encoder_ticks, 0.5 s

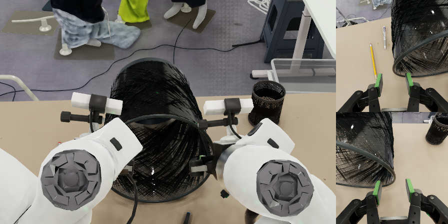R joints -32 -34 78 -154 14 183 39, 450 -84 141, 74 10 -67, 12 -99 -1, 47. L joints 22 -38 -63 -157 -4 172 -36, 442 147 156, 71 3 -71, -6 -99 -11, 46. Camera -139 42 799, 74 -4 -67, -5 -100 0
1686,1659,2933,299,2203,4127,2494,47,2293,1614,1334,258,2003,4001,1638,46

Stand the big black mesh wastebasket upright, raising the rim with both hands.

1570,1680,3026,332,2186,4160,2504,29,2397,1656,1259,283,2027,4052,1630,29
